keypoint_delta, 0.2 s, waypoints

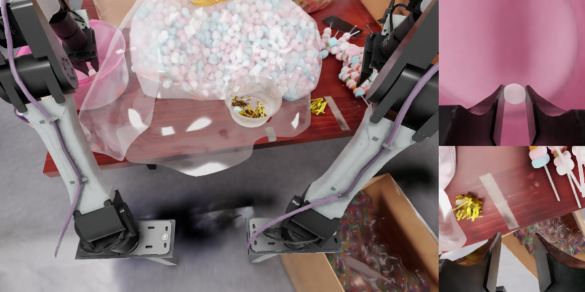R 394 444 447, 8 95 31, 97 0 -24, 40. L -377 501 549, -9 94 33, 98 2 21, 25. Camera 564, 1 87 50, 100 -1 0

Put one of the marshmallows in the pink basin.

R500500499496500502504500500 L496530503499501495508503496
